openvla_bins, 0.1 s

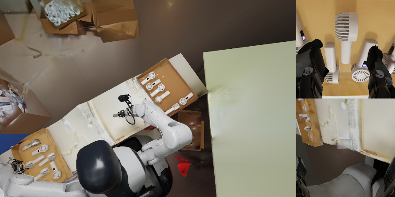R -198 108 1221, -74 16 65, 63 -17 76, 119. L -938 512 1300, -5 26 96, -59 -79 18, 62. Camera 1490, -1 -21 -98

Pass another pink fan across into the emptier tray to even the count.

128 128 128 128 128 128 255 128 124 108 121 118 131 205
